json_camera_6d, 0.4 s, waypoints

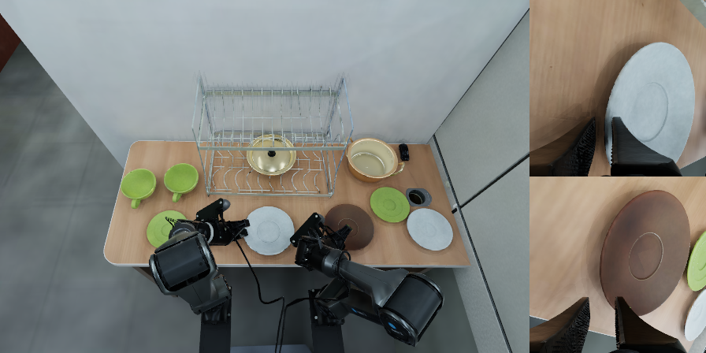R 203 203 911, 46 13 88, 64 -73 -22, 23. L -70 172 952, 58 15 80, 76 -46 -46, 16. Camera 936, 1 -51 -86
{"right": {"position": [0.203, 0.203, 0.911], "rotation": [-0.614, -0.668, 0.420, 0.643, -0.733, -0.225], "gripper": 0.023}, "left": {"position": [-0.070, 0.172, 0.952], "rotation": [-0.297, -0.877, 0.379, 0.762, -0.457, -0.459], "gripper": 0.016}}

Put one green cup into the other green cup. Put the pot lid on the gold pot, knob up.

{"right": {"position": [0.157, 0.163, 0.928], "rotation": [-0.596, -0.779, 0.193, 0.776, -0.621, -0.110], "gripper": 0.028}, "left": {"position": [-0.094, 0.164, 0.937], "rotation": [-0.294, -0.885, 0.360, 0.770, -0.443, -0.459], "gripper": 0.022}}
